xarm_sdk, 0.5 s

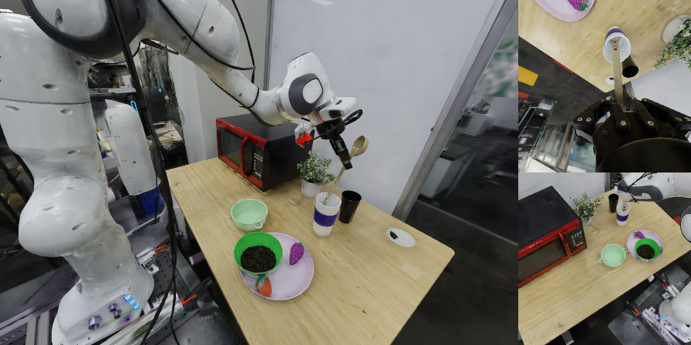R 652 -262 311, 32 -40 -86, 76 65 -2, 22. Camera 67 -484 606, 58 64 -51, 74 -68 0
arm.set_servo_cartesian([652.1, -262.0, 311.2, -178.8, 31.0, 130.8])
arm.set_gripper_position(217)

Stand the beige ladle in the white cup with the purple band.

arm.set_servo_cartesian([652.0, -260.5, 238.9, -180.2, 30.7, 129.5])
arm.set_gripper_position(0)
